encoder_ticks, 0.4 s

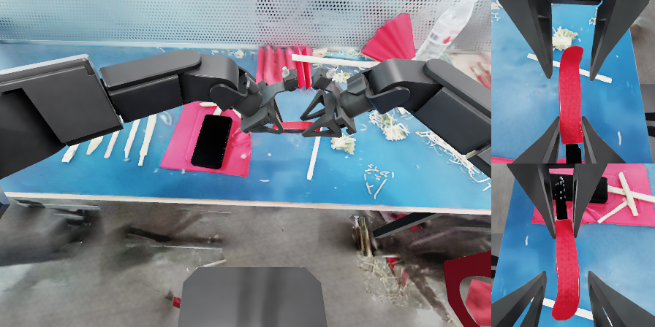R joints -44 38 50 -84 -58 54 50, 542 -111 108, 4 69 -72, 100 -6 1, 45. L joints 62 -24 -82 82 61 -32 -39, 541 -48 105, 0 -68 -73, -100 0 0, 22. Torso joints 39. Base. Camera 219 25 495, 50 0 -87, 0 -100 0
1547,2483,2619,1096,1392,2668,2613,45,2754,1780,1120,2985,2745,1687,1600,22,39,0,0,2048

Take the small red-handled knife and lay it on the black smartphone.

1547,2485,2619,1096,1391,2673,2613,50,2754,1780,1120,2985,2745,1687,1600,0,39,0,0,2048
